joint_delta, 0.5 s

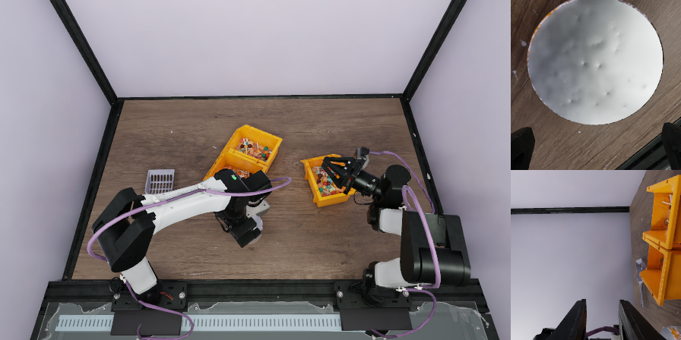R joints -7 81 19 64 -62 91, 314 -188 203, 57 82 -1, -1 0 -100, 21. L joints -55 98 69 -62 1 -2, 168 64 84, -3 0 -100, -79 -62 2, 87. Camera -167 4 965, 52 1 -86, -1 -100 -1

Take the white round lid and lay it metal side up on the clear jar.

R500500500500500500501 L500467618347484500501
